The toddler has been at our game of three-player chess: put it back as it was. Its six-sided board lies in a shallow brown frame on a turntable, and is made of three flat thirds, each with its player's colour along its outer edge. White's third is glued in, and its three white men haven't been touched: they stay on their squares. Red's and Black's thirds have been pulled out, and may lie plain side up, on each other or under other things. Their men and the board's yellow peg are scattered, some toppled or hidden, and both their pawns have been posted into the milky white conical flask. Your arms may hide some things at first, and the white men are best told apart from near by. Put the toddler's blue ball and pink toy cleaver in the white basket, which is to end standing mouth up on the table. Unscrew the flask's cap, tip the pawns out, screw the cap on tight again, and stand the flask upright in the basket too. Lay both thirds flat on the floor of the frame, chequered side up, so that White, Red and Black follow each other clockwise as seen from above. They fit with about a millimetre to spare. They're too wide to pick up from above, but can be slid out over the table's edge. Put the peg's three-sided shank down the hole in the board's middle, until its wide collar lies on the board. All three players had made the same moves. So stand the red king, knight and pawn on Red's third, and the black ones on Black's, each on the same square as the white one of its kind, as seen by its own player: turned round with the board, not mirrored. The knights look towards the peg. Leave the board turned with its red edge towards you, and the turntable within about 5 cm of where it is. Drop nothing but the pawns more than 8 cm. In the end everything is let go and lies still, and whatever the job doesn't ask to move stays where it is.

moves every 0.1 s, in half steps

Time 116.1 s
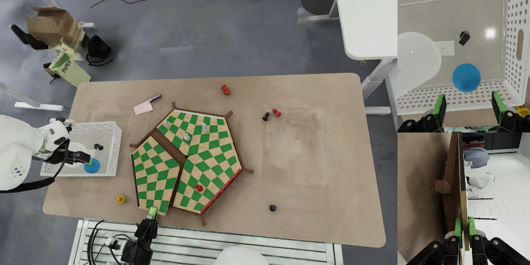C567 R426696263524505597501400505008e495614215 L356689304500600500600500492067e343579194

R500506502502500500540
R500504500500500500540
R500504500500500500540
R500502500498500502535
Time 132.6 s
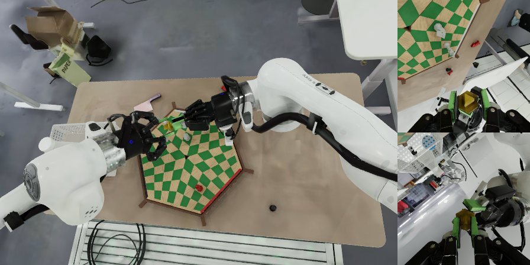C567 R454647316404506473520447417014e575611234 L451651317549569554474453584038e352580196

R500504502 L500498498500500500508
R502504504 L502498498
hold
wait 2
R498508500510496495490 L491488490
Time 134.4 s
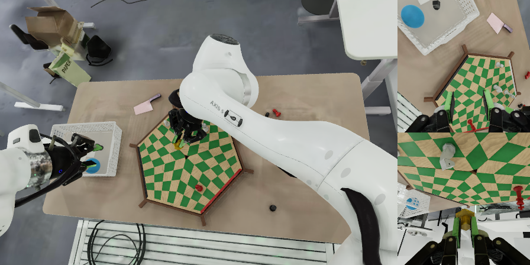C567 R452672310454580462578516439014e551608238 L394650297509593535554466577043e335583167

R502544492543450482490e457480484 L378516475484530545500
R500542492543448482490 L382516474480528541500
R500542492541448482490 L389514476480524537500
R500544492539448480490 L419508482485516525500
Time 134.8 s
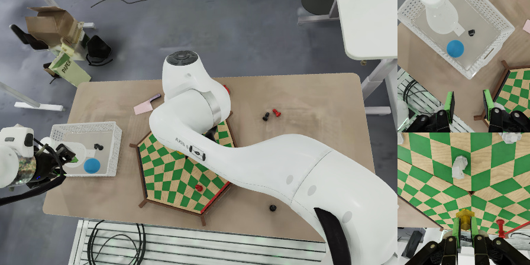C567 R452680308475593473595518474014e544605235 L373654292489597523573492568043e334584166

R500544492539446480490 L447504489491510517500
R498540492537448480490 L480502495496506508500
R502538494533452482490 L492500500
R502528498523466487490
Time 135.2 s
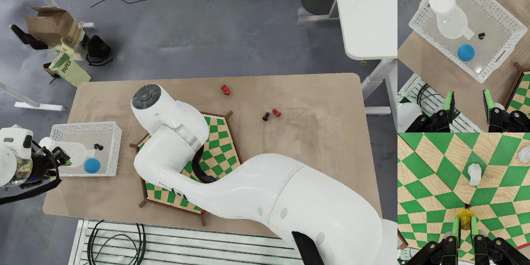C567 R451688306496600494599505516014e540601230 L366654291483597520576500565043e334584165

R502520498516478491490
R504508502508490496490
hold
hold
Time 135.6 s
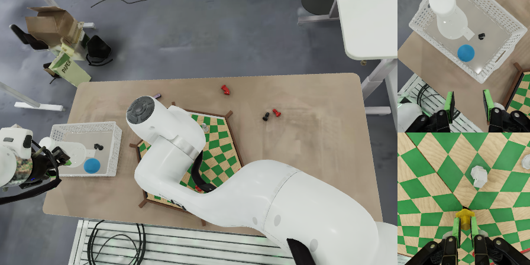C567 R451690306500600500597500526014e539600229 L366654291483597520576500565043e334584165

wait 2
R502504498
R504508496
R504512496
R502512500
R500512500
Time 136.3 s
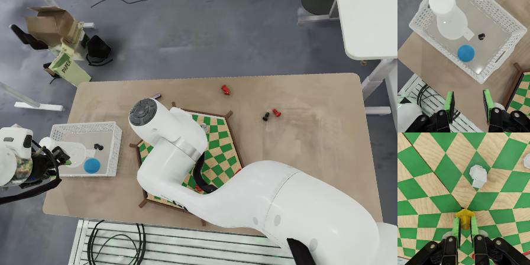C567 R452692306500600500597500525014e540600229 L366654291483597520576500565043e334584165

R500514500
R500516500
R500516500
R500514500
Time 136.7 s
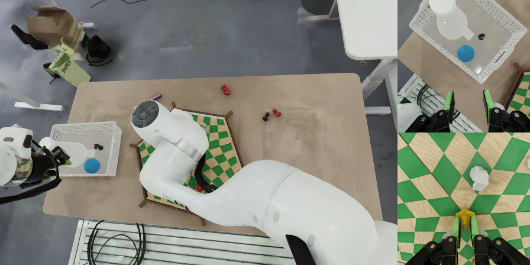C567 R452695306500600500597500525014e540600229 L366654291483597520576500565043e334584165

R500512500
R500508500
R500504500
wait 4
R500502500500508500490
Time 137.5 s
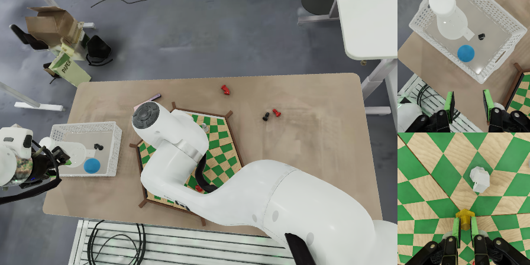C567 R452696306500600501597500524014e540600229 L366654291483597520576500565043e334584165

R500502500500514500490
R500502500500520500490
R500502498500524500490
R500502498500530500490
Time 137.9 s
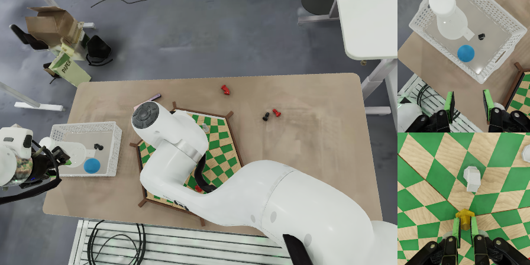C567 R452696306500600501600500509014e539600229 L366654291483597520576500565043e334584165

R500502498500534500490
R500502498500538500490
R500502498500540500490
R500502498500540502490
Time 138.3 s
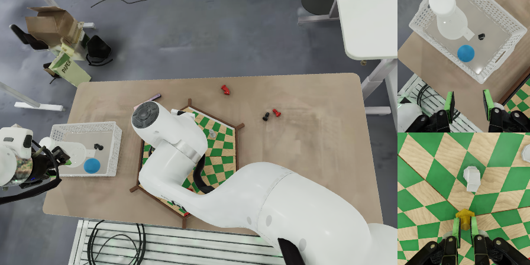C567 R452696306501600501598500480014e538599228 L366654291483597520576500565043e334584165

R500502498500538502490
R500502498500534500490
R500502498500532500490
R500502498500528500490
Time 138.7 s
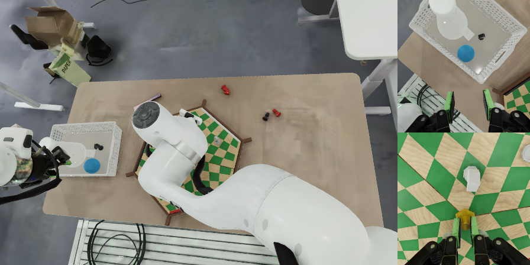C567 R452696306500600501590500457014e537599227 L366654291483597520576500565043e334584165

R500502498498526500490
R500502498500524500490
R500502498500522500490e489492489
R500502498500520500490e489492489
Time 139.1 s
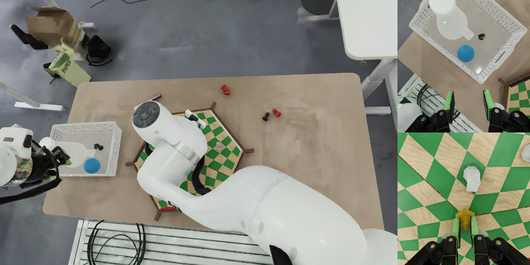C567 R451696306501600501583500444014e536598226 L366654291483597520576500565043e334584165

R500502498500518500490
R500502498500514502490
R500502498500510502490
hold
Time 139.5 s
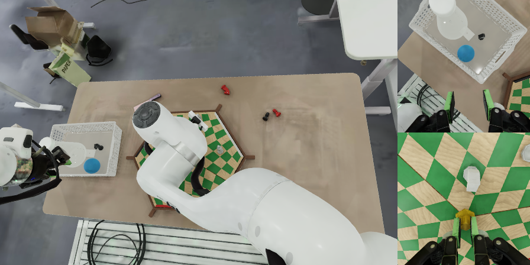C567 R451696306500600501576500435014e535598225 L366654291483597520576500565043e334584165

hold
hold
hold
hold
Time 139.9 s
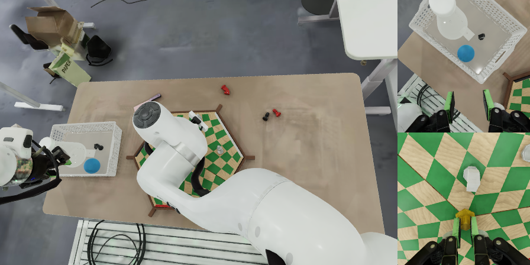C567 R451696306500600501576500435014e535597225 L366654291483597520576500565043e334584165

hold
hold
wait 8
R500502498498500500514
R500502498498500500514
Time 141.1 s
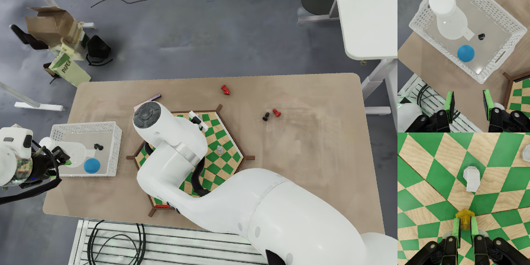C567 R452696306500600500576500435018e535597225 L366654291483597520576500565043e334584165

R500502498498500500514
R500496502502500500506
R500492502
R502496500
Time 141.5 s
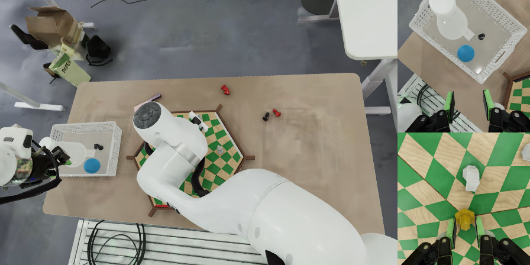C567 R451696306500600501576500435028e535597225 L366654291483597520576500565043e334584165

hold
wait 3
R500482500
R500466500
R502434502
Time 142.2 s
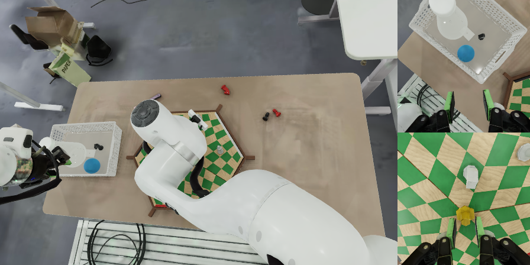C567 R452693306500600501575501434028e535597224 L366654291483597520576500565043e334584165

R504418504502498500500
R526430539522494497500
R546454570540490494500
R563486597552480491518
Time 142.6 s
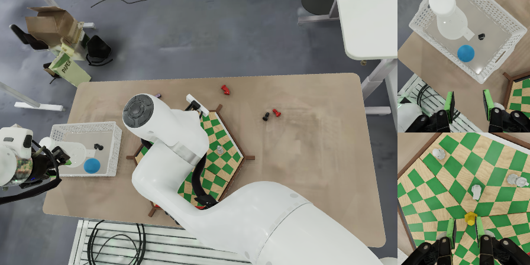C567 R458678317503598521579511440029e536592217 L366654291483597520576500565043e334584165

R568496604553474489518
R570506608551468487515
R568510606547464485506
R566518607543460484500
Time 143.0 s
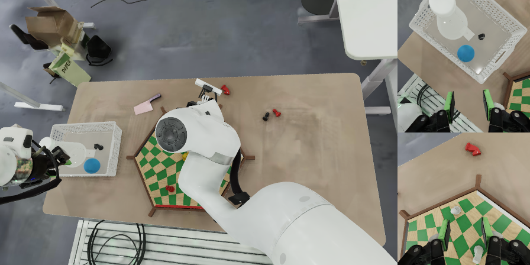C567 R470679336503586551591519463046e539590215 L366654291483597520576500565043e334584165

R564522609541456482500
R562534605533452480500e513532551
R560538605529452478500e513544563
R551548595521456481500
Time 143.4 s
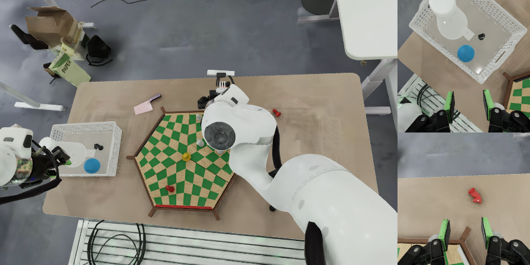C567 R486687360492570571600507504046e544597226 L366654291483597520576500565043e334584165

R543562584517458483500
R527556553507472490500
R512538527504488496500
R496510506
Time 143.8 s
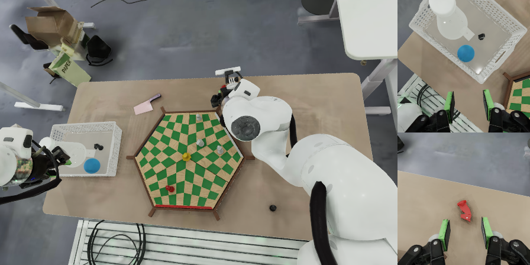C567 R490697369484567573598500521046e547607236 L366654291483597520576500565043e334584165

R496498502
R504498502
hold
hold
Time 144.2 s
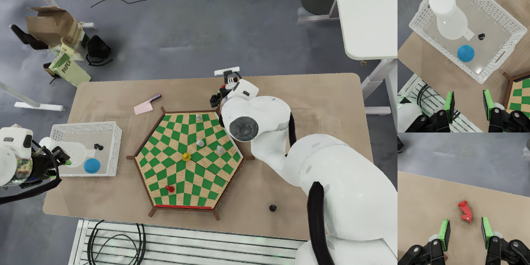C567 R490697369484567573598500521046e546607236 L366654291483597520576500565043e334584165

hold
R499512510
R497526520500496500500
R492546532
R492554538500496500500
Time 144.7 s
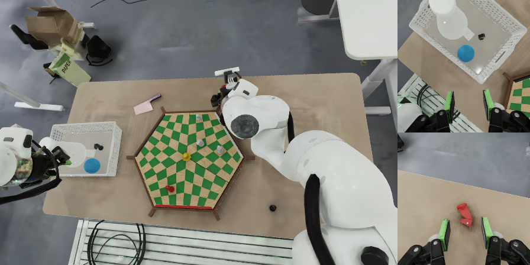C567 R490702372483567572597500522046e547611240 L366654291483597520576500565043e334584165

R492542532
R493526522
R497508510500500500460
R500504504500500500460
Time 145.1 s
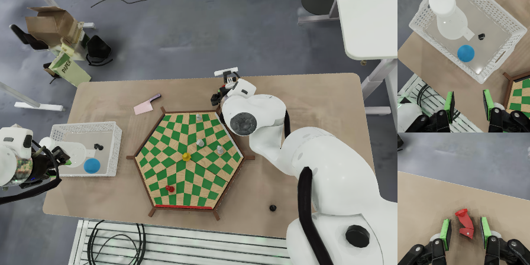C567 R489709377483567572597500523038e546618244 L366654291483597520576500565043e334584165

R498502502500500500460
R498502502500500500467
R500500502500500500477
R500500502500500500479
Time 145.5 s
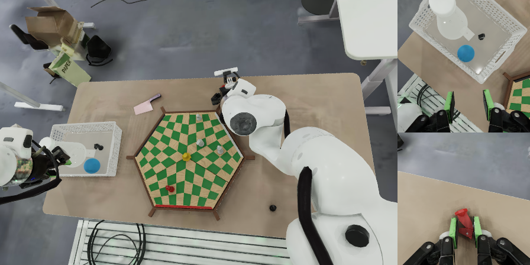C567 R489709377483567572597500523022e546618244 L366654291483597520576500565043e334584165

R500500502500500500479
R500500500500500500479
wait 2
R500482500
R500464500
R497430490496504504490
R497412478492510506490
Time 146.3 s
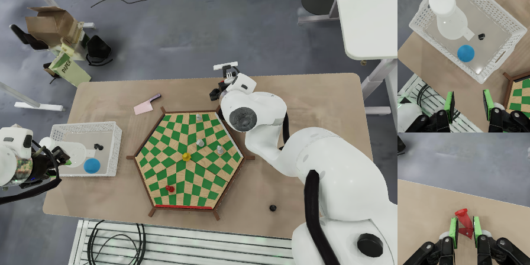C567 R488702377482566573598502522022e547615242 L366654291483597520576500565043e334584165

R485408447483530517490
R476418421474546529490
R467442404466550532490
R473454407464550534490
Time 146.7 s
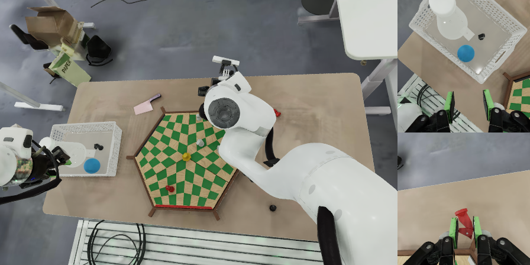C567 R483683362489577563596525486022e547599228 L366654291483597520576500565043e334584165

R473470409460548534490
R469474408458546534490
R471476405456544532490
R469480406456542532490e490472457
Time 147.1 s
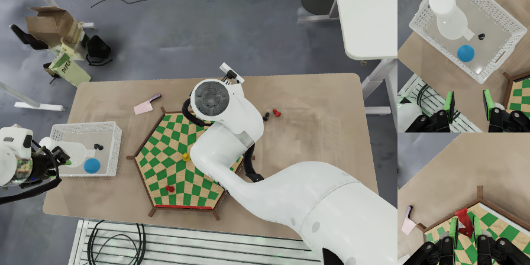C567 R476678343486590541576536446022e546592219 L366654291483597520576500565043e334584165

R469486404452540535490e490478462
R467488404450538535490
R467492406448534533490
R467496406448532533490
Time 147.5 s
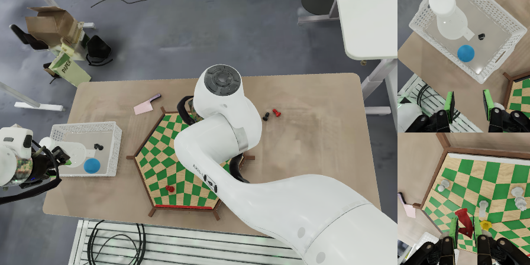C567 R468676323470595512548526416022e546589214 L366654291483597520576500565043e334584165

R465500404446532535490
R467502402446530535490
R467512402444526535490
R465518404444526535490
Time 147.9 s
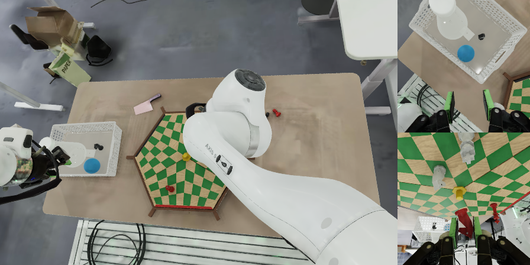C567 R461677303445582483525497403022e548588212 L366654291483597520576500565043e334584165

R467538410448522533490
R467552414452520533490
R479554445469512520490e507510518
R493544476486506509490e501510516
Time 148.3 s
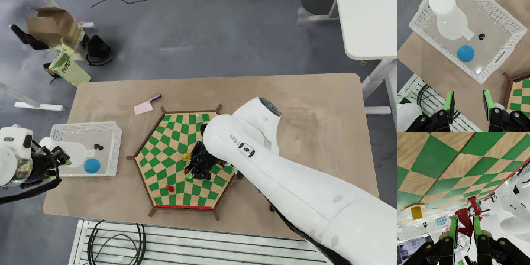C567 R456687289429563469516473405022e552589215 L366654291483597520576500565043e334584165

R496518496
R496504496
R504502502
hold
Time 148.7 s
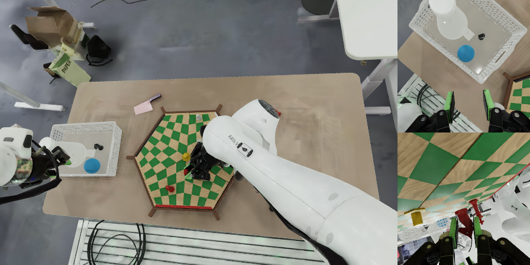C567 R455688289429563470516472405022e551590216 L366654291483597520576500565043e334584165

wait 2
R500514498502500496490
R498526498502500494490
R496530500
R496526502
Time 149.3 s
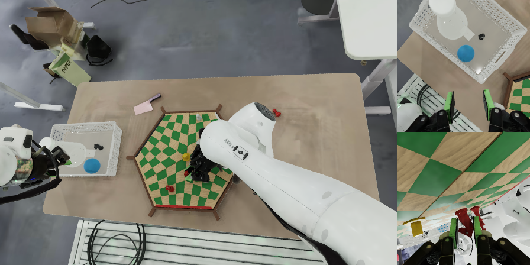C567 R454692288430565470515472405022e551591217 L366654291483597520576500565043e334584165

R502514504500500498514
R500506500502500498514
R498500500502500498514
R500500500500500500506
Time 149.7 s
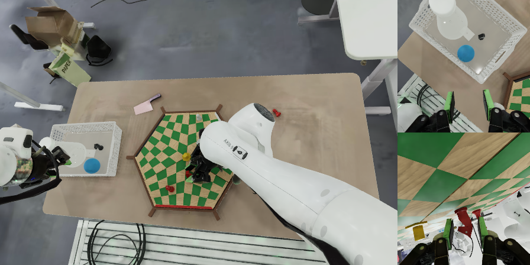C567 R454693289431566470515472405036e551591218 L366654291483597520576500565043e334584165

hold
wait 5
R502484502
R506468504
R516438507500502498500
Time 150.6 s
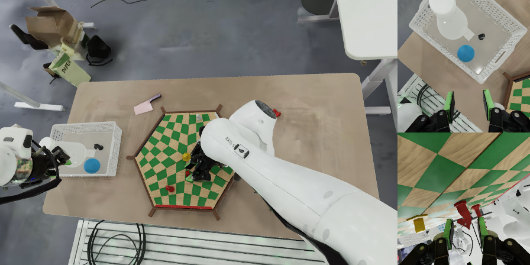C567 R455689290430565470515472405035e551590216 L366654291483597520576500565043e334584165

R521422511
R542432536504510492500
R559456561503518488500
R582484578505524486500
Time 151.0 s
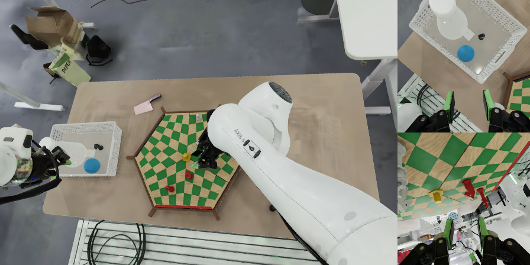C567 R463677297432569477507474404035e549586209 L366654291483597520576500565043e334584165

R589492581505524486500
R594500579507526484500
R594504575505526482500
R598508573505526484500
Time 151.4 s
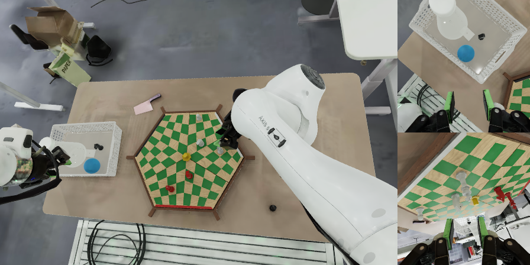C567 R482676314437577492486479403035e552586209 L366654291483597520576500565043e334584165

R600512571505524484500
R602516567507524486500
R602518565507524484500
R605522560507524484500
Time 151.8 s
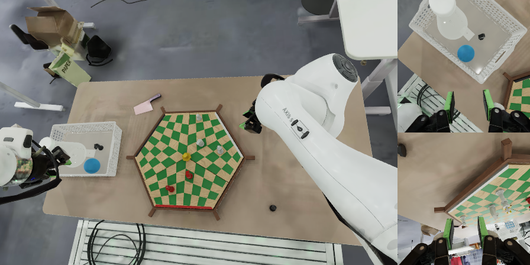C567 R507680329447584509464487408035e555587211 L366654291483597520576500565043e334584165

R607526558505524484500
R607534552505524486500
R607538548507522486500
R596550541507520486500
